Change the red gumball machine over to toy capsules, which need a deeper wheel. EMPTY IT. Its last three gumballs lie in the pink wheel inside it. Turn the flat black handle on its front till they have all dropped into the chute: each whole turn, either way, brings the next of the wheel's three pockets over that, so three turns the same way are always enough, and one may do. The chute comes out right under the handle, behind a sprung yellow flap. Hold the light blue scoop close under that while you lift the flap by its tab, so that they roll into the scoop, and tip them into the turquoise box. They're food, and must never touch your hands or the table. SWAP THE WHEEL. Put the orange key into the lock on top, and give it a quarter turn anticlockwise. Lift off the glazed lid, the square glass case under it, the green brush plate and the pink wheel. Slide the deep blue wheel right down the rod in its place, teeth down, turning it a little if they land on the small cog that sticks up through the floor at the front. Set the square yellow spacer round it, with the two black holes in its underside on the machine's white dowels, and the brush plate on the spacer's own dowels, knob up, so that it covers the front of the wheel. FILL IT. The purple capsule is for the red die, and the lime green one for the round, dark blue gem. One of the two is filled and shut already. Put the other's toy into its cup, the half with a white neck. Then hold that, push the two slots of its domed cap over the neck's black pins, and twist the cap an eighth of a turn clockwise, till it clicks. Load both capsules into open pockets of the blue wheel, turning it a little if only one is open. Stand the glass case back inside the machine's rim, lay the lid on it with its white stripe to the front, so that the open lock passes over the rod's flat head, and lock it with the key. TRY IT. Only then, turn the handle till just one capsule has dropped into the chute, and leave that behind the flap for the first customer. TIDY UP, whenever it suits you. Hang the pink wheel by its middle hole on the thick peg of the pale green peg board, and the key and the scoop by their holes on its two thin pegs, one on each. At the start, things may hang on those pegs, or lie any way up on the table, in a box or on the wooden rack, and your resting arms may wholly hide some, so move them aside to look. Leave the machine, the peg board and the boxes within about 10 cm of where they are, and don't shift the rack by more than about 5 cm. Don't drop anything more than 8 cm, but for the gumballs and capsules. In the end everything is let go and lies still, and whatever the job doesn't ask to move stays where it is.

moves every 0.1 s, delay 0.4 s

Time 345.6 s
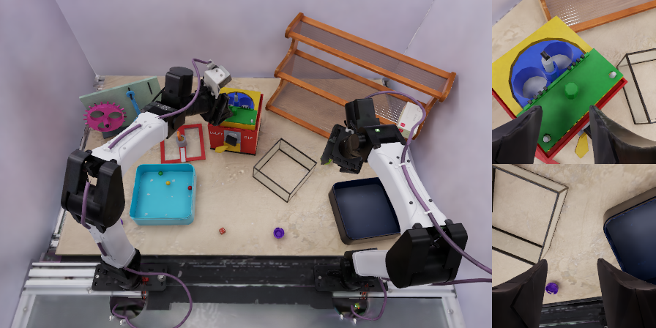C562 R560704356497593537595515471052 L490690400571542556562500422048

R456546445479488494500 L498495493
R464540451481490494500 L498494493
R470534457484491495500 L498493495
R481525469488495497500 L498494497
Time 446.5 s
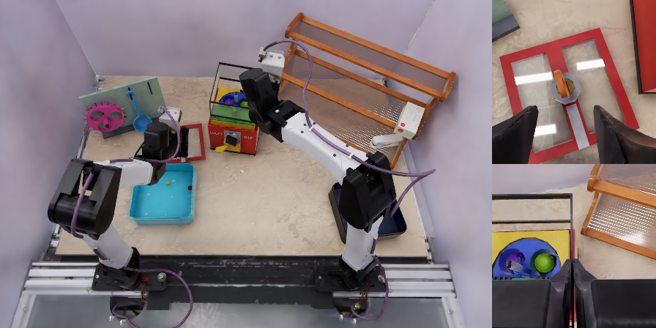C562 R515680409511537592599506486002 L448727395512550586599501485057

R498511501
R497508504
R497509505
R496510506
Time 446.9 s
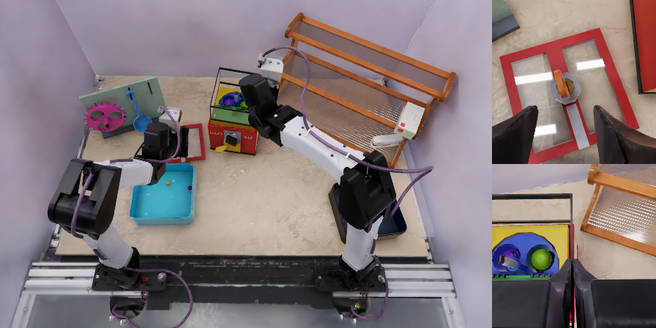C562 R515684408511538592599506486002 L448727395512550586599501485057

R495510508
R494511509
R494511509498501498498
R495514508497501497498
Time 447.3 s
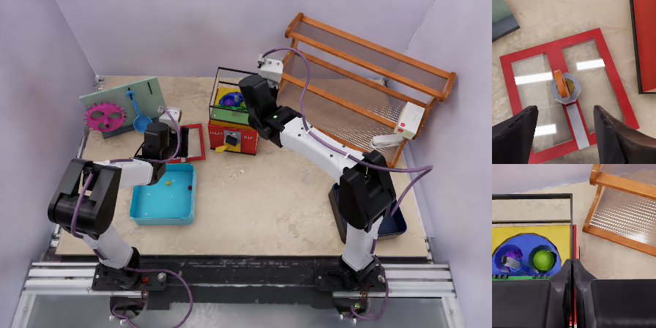C562 R515684408510537592599507487002 L448727395512550586599501485057

R496518506493501494498
R498522504490501492498
R500526502490501492498
R502530499491501493498
R503534497492501494498
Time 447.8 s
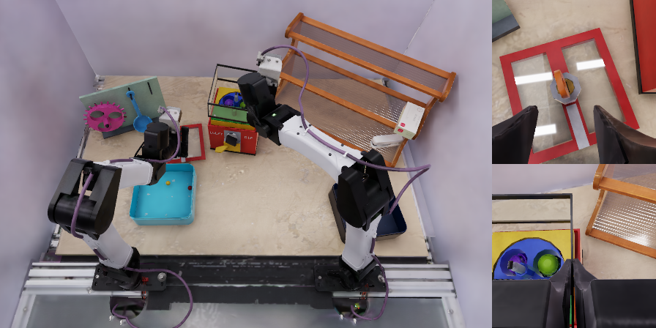C562 R514683410510536593599508487002 L448727395512550586599501485057

R503534498494501495498
R502536498494501495498
R502539499494501495498
R502533500495501496498
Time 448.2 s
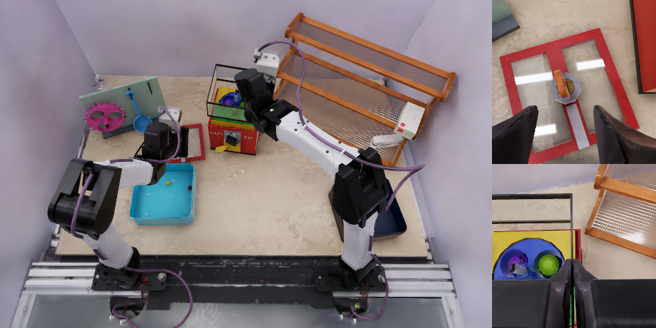C562 R513683410511538592599505486002 L448727395512550586599501485057

R500529501496501496498
R500527501496501497498
R500526501496501496498
R501527500495501496498
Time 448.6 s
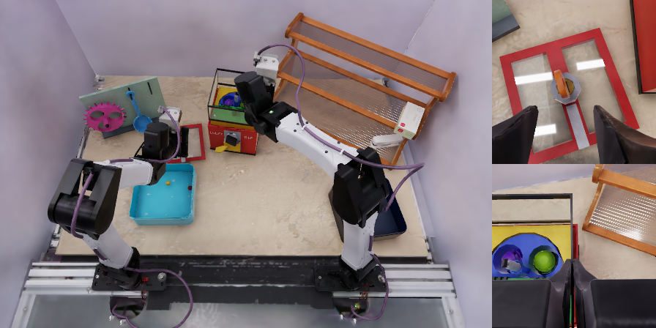C562 R513686410511540591599503486002 L448727395512550586599501485057

R501527501495501496498
R501525500496501496498
R501520500497501497498
R502511499
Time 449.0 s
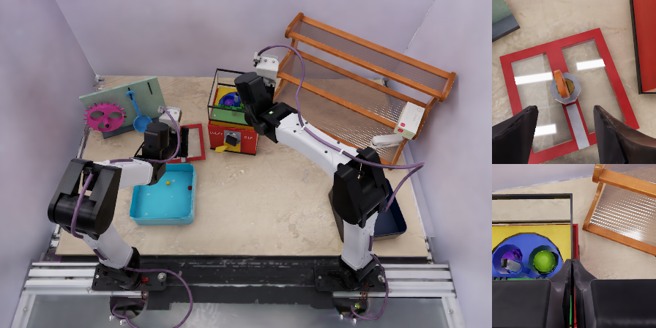C562 R513686410511540591599503486002 L448727395512550586599501485057

R501502498
R502501498
R502501498
R501501498
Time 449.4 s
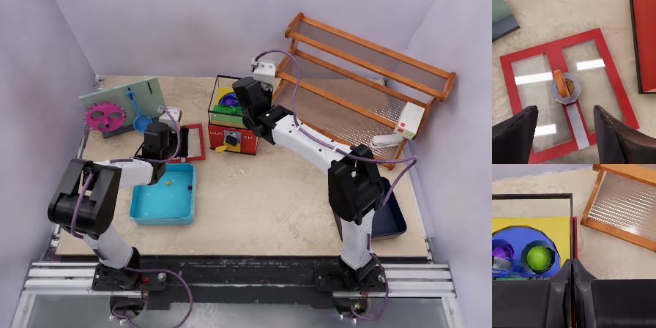C562 R513692410513542590599500486002 L448727395512550586599501485057

R502501498
R502501498
R501501498
R501501498
R501501498
R501501498
R501501498
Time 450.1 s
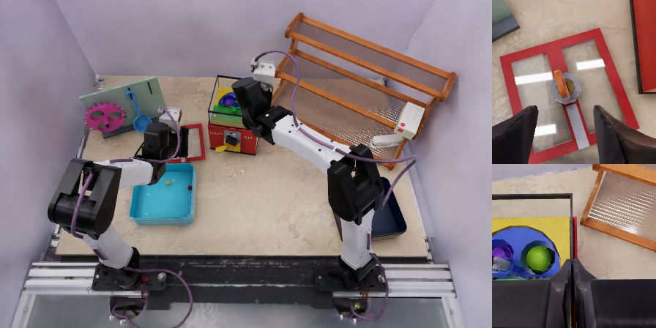C562 R513693410513542590599500485002 L448727395512550586599501485057

R501501498
R501501499
R501501499
R501501499
R501501499
R501501499499500500536
R501501499499500500536
R501501499499500499529
hold
R500497500
R500497501
R499496501
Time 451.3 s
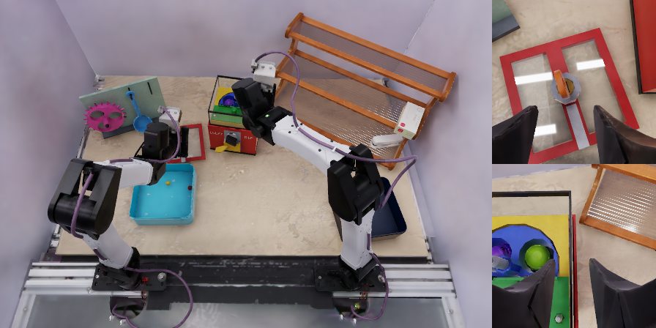C562 R514693410514543589599500485037 L448727395512550586599501485057

R498490494 L501508508
R498485489 L502515513
R497482485 L503519518
R499480487 L502520515
R501482489 L501516512
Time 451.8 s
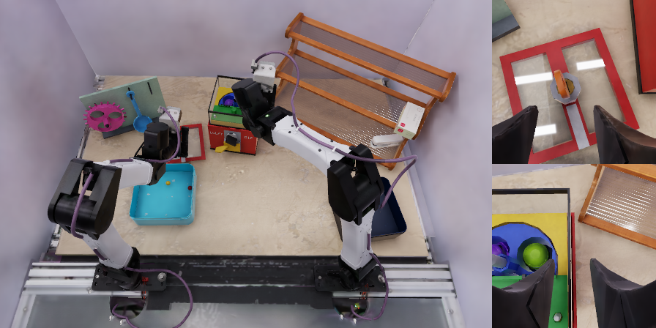C562 R514694410514543589599499485037 L448727395512550586599501485057

R503486491 L501510512
R503489491 L502508512
R503489492 L502510510
R502487492 L502511508
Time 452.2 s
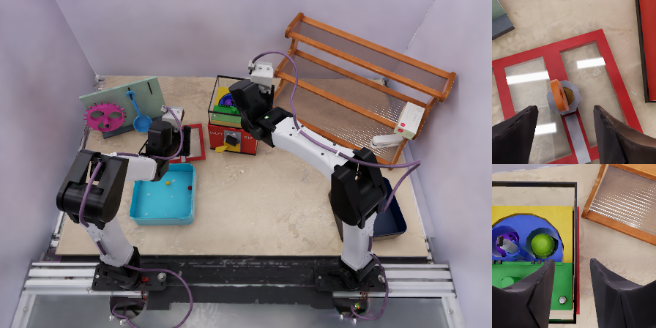C562 R512690406511543589599499488037 L449732398512552585599501485057

R502487493 L501511508
R503486493501502501500 L501511508
R503488495502503501500 L501509507
R503489498502503501500 L501508505
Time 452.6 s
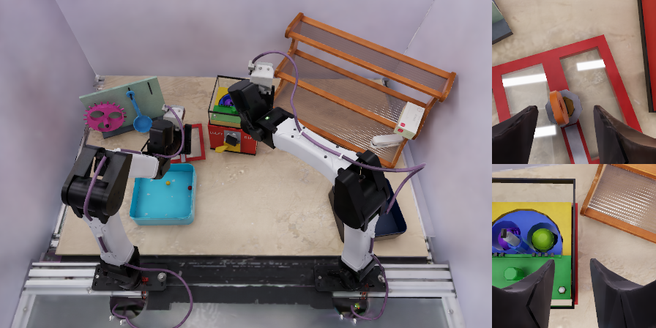C562 R512688403512544589599499487037 L449733401512551585599501486057

R502490500502502501500 L501506503
R502491501502502501500 L500506503
R502491501502502501500 L500506503
R502490502502502501500 L500506502
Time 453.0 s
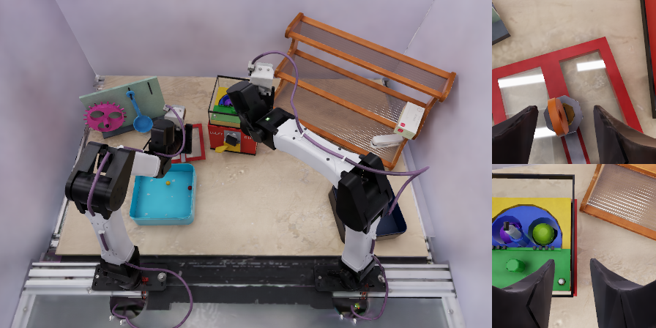C562 R512687401512544589599499487037 L449735402512551585599501486057

R502490502502502501500 L501506501
R501491502502502501500 L501503500
R500493501
R500497500
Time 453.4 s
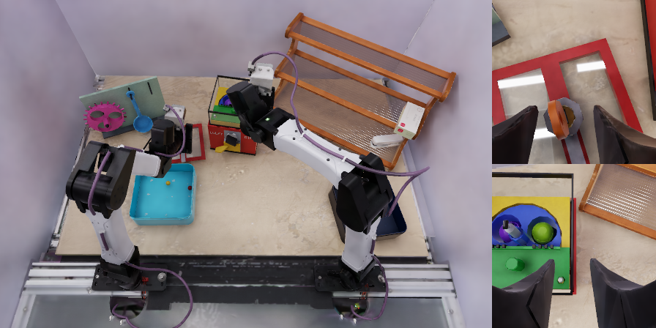C562 R512687400513544589599498487037 L449735403512550586599501486057

R500500500
hold
hold
hold
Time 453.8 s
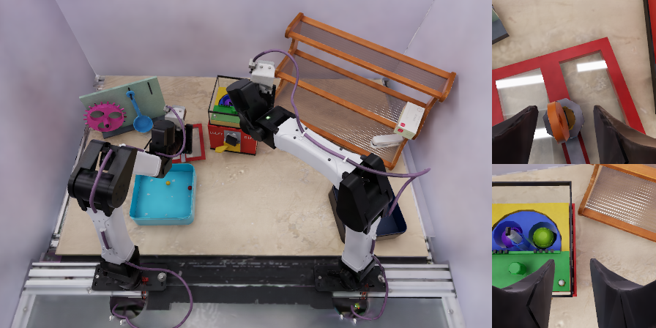C562 R512685401514543589599499485037 L449736403512550586599501486057

L500501500500501500460
L500501500500501500460
L500501500500501500460
L500501499500500500465
L500501499500500500465
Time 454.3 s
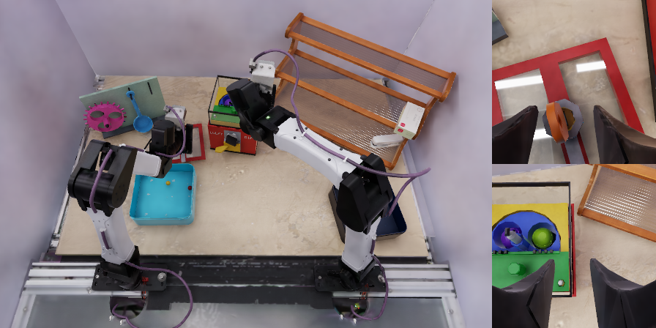C562 R512684401514543589599499485037 L449736403512550586599500485052

L499501500500500500465
R505500493496499502500 L498500495497500501490
R511499486491498503500 L497499491494500502490
R531495478487500508500 L498488488492501502490
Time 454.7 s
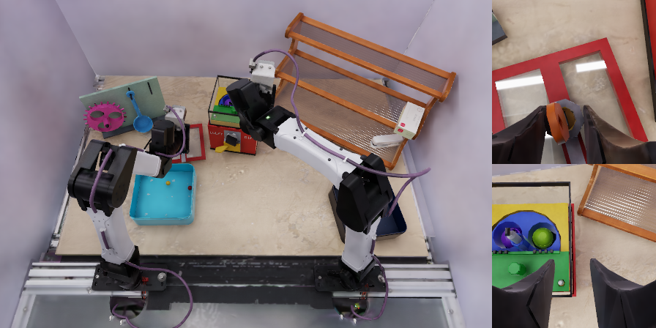C562 R512684401514543589599499485037 L449736403513550586599500485037

R547490472486501513500 L499476485490503502490
R565495470484503515500 L501455492492504502490
R574509466481504515500 L504436503497505501490
R570527462478502513500 L507424511501505500490
R564540461475500512500 L508423510502505499490
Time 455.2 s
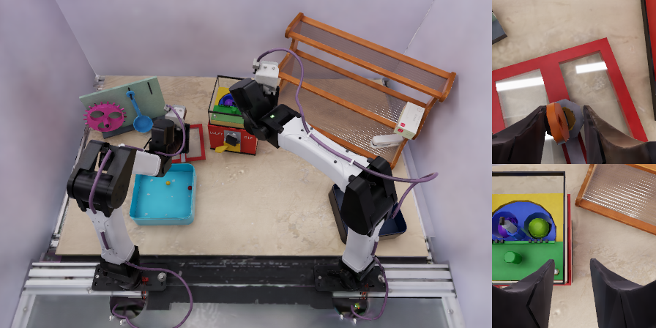C562 R518681396512549586599503485037 L449735402513554583599501484037

R561545460474498512500 L508430502500506500490
R560543460475498513500 L508437497498506500490
R560540461477499513500 L508439493497506500490
R559537463479499513500 L509438491498506500490
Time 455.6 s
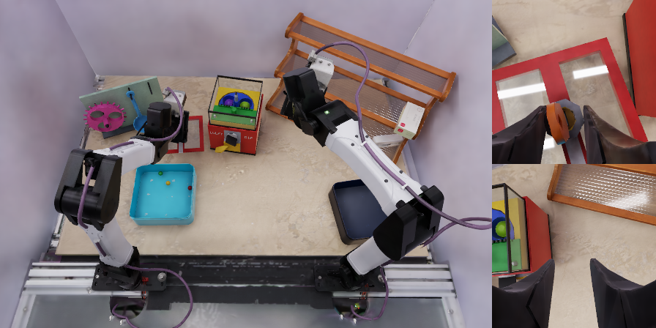C562 R544676388511560580595516475037 L451716406517554582598501479037

R551534469482499511500 L510438485497506500490
R543532474484499510500 L512438479495506501490
R527529481488497508500 L518429475496507501490
R516525486490497506500 L521420473497508500490
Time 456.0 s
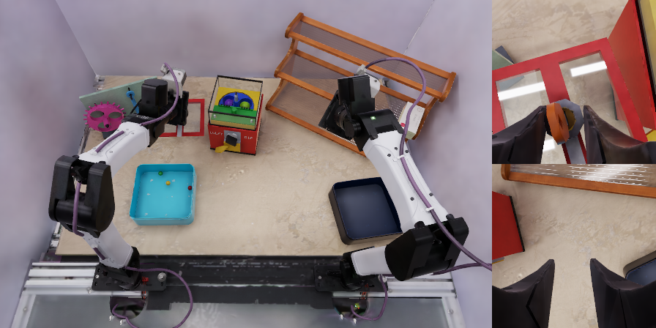C562 R568682378509573568590523463037 L454700408521555581597500474037

R504522490492495504500 L535414475500509500490
R498518493494495503500 L543413477502509499490
R496518495494495503500 L561437490503508499490
R497517495495495503500 L572467504502507499490
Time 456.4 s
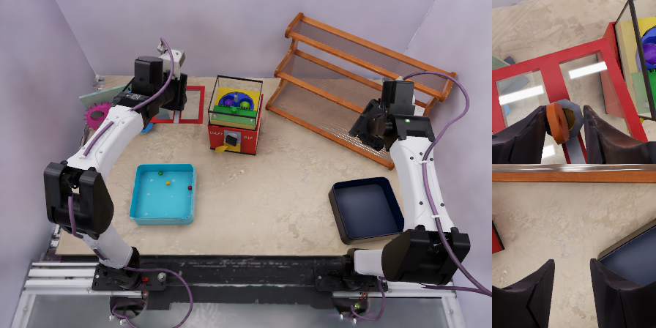C562 R582686373508579560585526455037 L456681407524556579596500471037

R497517495495496503500 L575509516498504500490
R498517495495496502500 L572533524495502500490
R498515496495497502500 L558538527498500499490
R498510499497498501500 L548527529504499496490
